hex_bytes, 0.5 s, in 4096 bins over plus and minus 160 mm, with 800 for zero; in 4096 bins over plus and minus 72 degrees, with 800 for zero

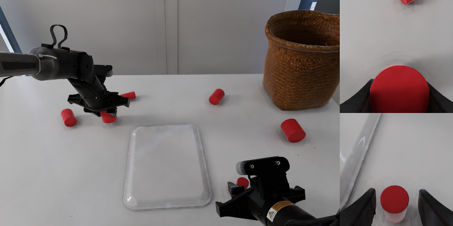R 145 436 276, -17 58 80, 98 2 19, 45. L -194 432 524, 6 92 39, 99 0 -13, 44. Camera 472, -2 64 77, 100 2 0

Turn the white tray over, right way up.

97D71966D8607B882779F81A80375F80480E7F9549
